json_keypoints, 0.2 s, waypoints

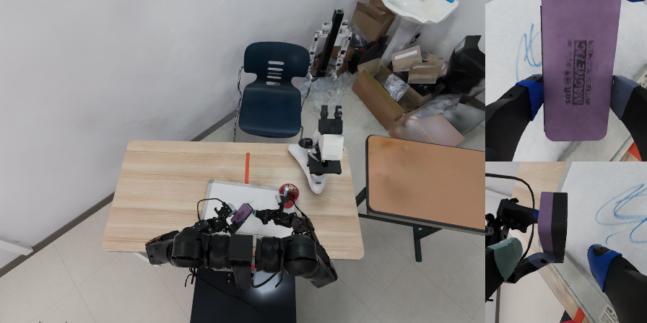R 242 -48 137, 34 84 -41, 33 -52 -79, 56. L 231 29 95, 47 -71 -53, -76 -63 17, 49. Camera -166 -7 1316, 49 3 -87, 6 -100 0
{"right": {"points": [200.9, -149.3, 187.1, 229.3, -28.3, 167.3, 254.4, -67.9, 107.4]}, "left": {"points": [175.4, 114.2, 157.8, 205.4, 7.3, 100.8, 257.5, 50.4, 88.8]}}

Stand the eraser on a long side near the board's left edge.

{"right": {"points": [202.3, -144.8, 184.9, 230.8, -23.6, 166.0, 256.4, -63.0, 105.9]}, "left": {"points": [175.5, 114.1, 157.9, 220.5, 19.6, 97.3, 242.5, 37.8, 92.3]}}
